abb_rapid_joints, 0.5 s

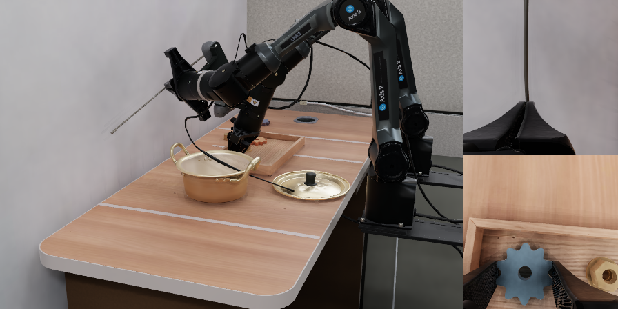R joints 17 108 -61 -14 28 31, 385 -26 24, 38 2 -92, 5 -100 0, 52. L joints 15 100 -56 69 -54 17, 466 128 216, 84 -52 -15, -34 -29 -90, 3. Camera -157 1268 484, 37 -87 -31, -92 -39 0
T_ROB_R: MoveAbsJ [16.9,108.4,-61.2,-14.2,28.4,30.7], vmax, fine, tool0;
T_ROB_R: g_MoveTo 52.3;
T_ROB_L: MoveAbsJ [14.7,99.8,-56.0,68.7,-53.8,17.0], vmax, fine, tool0;
T_ROB_L: g_MoveTo 2.6;

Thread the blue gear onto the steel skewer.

T_ROB_R: MoveAbsJ [14.0,102.4,-63.5,-3.0,33.6,20.1], vmax, fine, tool0;
T_ROB_R: g_MoveTo 11.7;
T_ROB_L: g_MoveTo 0.0;
